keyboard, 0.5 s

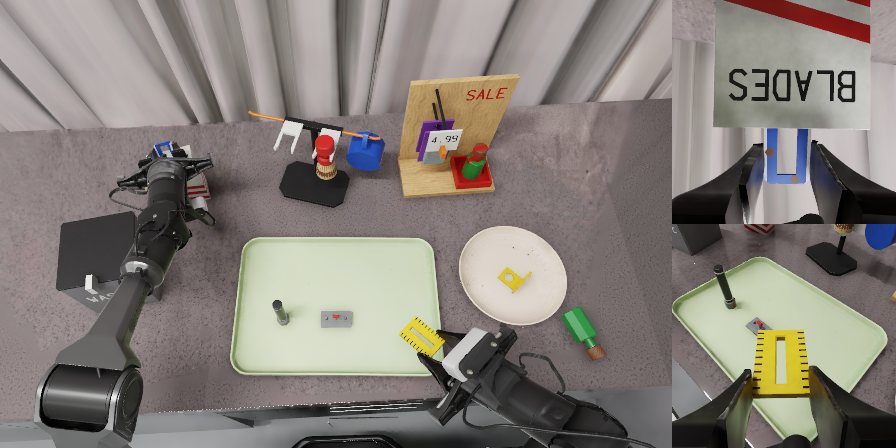R 129 679 149, -59 57 58, 70 1 71, 37. L -329 694 513, -28 36 89, -96 0 -29, 32. Camera 848, -2 89 46, 100 2 0

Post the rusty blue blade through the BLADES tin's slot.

R> x10 L> d1 r1 x11
